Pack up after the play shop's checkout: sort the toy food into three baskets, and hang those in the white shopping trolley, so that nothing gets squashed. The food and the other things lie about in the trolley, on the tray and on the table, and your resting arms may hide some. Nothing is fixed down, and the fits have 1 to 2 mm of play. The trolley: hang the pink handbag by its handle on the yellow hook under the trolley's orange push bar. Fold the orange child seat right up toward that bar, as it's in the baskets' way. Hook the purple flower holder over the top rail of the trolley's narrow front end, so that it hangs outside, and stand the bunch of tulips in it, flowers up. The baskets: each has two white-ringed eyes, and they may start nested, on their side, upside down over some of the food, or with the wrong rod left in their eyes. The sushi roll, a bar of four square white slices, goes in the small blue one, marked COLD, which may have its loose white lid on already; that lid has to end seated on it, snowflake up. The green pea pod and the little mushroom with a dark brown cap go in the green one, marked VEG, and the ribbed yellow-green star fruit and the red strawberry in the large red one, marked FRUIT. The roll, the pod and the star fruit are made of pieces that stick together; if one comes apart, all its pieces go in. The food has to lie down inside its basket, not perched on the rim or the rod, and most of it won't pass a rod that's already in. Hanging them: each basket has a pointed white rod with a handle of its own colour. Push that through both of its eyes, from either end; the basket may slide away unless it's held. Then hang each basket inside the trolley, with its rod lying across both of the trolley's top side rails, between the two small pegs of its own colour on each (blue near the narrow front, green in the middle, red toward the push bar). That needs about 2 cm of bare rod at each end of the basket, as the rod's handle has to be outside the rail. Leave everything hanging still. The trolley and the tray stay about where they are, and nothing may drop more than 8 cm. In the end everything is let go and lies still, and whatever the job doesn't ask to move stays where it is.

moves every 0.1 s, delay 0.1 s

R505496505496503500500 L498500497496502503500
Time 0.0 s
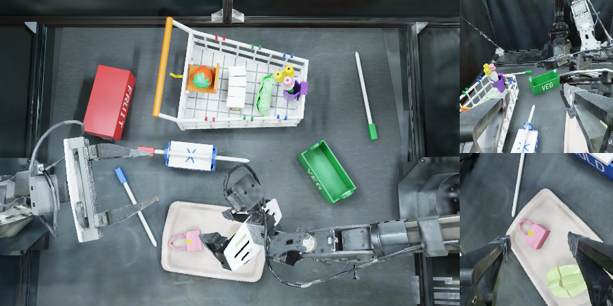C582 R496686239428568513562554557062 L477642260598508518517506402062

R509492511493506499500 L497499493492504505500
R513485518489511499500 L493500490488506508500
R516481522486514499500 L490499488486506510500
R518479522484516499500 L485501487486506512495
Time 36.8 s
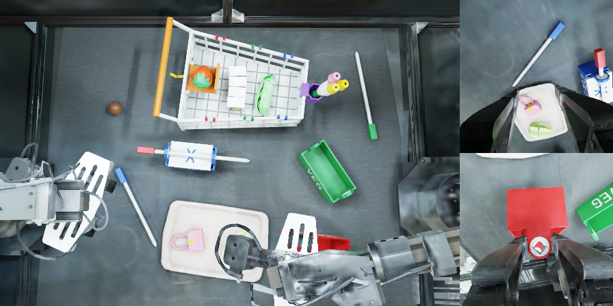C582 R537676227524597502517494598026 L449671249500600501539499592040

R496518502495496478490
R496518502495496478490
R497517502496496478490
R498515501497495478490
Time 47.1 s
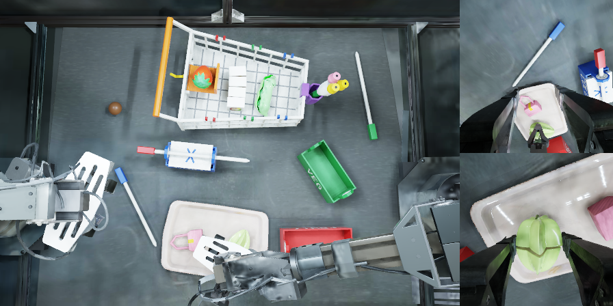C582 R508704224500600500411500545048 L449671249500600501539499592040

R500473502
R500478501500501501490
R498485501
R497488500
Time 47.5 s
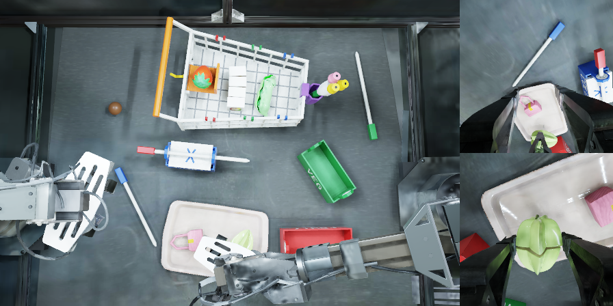C582 R509699225502600500411501545048 L449671249500600501539499592040

R496489500
R496490500
R496490500
R496490500
R497492500
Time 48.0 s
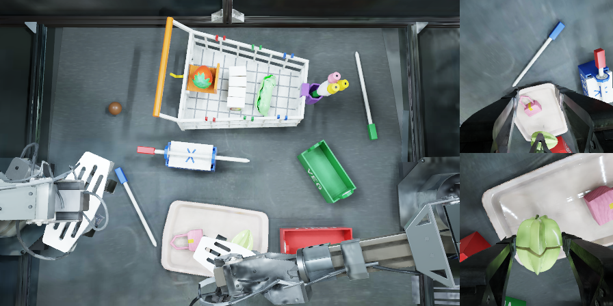C582 R509698225501600500411501545048 L449671249500600501539499592040

R498495501
R499498501
hold
hold
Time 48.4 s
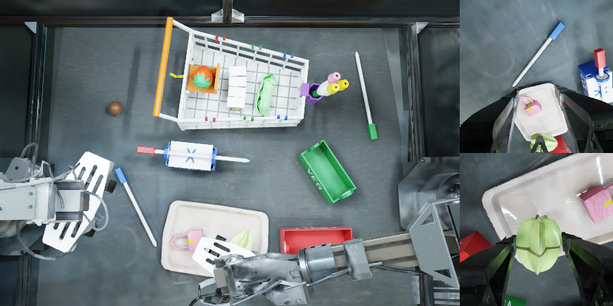C582 R508696225500600500411500545048 L449671249500600501539499592040

hold
R506497501500505499490 L500500500500523500500
R513493502501509498490 L500500500500545500500
R521488502501515498490 L501500500500556500500
R528486502500519497490 L501500501501558500500
R532486503500521498490 L502499502501558499500
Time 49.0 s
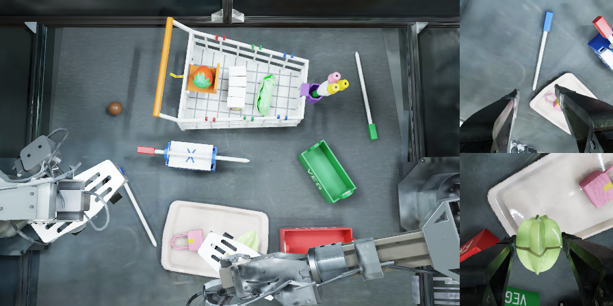C582 R511692225500600500419500558047 L448672249499600501582500557040

R534488502500522498490 L504499502500559499500
R534491501500521498490 L504498502500559499500
R535492500500521498490 L505497502500558499500
R536495501500521498490 L505497502500558499500
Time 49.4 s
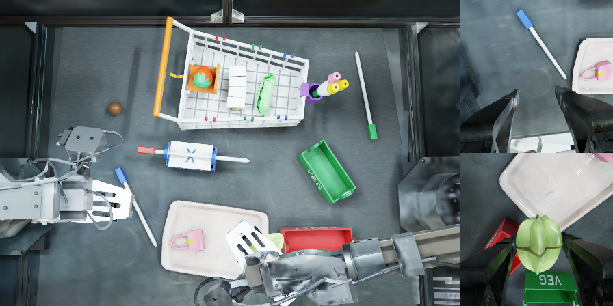C582 R521685227499600500439500579047 L447672249499600501598501482040

R537496501500521498490 L505497502500558499500
R538499501500521498490 L504497501500558499500
R538502502500521498490 L504497500500559499500
R538509501500521498490 L505497499500559498500
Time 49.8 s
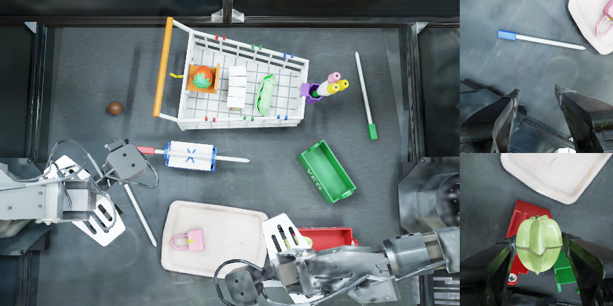C582 R533681228499600500465500594047 L447672250499600501559501419040

R537515502501521497490 L505497499500559498500
R529522501501519497490 L505497499500559498500
R521526501501517497490 L505497499500559498500
R514536501501510496490 L505497499500559498500
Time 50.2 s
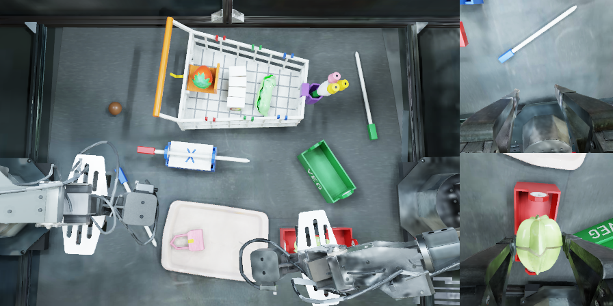C582 R542684228499600500492500600047 L447672250499600501485500401040

R511543501501504496490 L505497499500560498500
R509542500501501495490 L504497499500560498500
R508536500501500495490 L503497498500560498500
R508528501501500496490 L502497499500559498500
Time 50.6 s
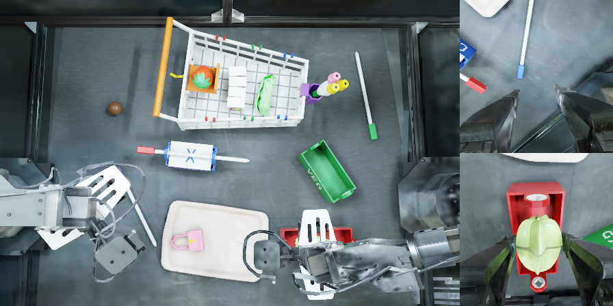C582 R544693228499600500499500600047 L448672250499600501419500441040

R508522501501499496490 L501498499500559499500
R508518501501499496490 L501498499500559499500
R508516501502499496490 L500499498500559500500
R505510501501500497514 L509501494500542499500
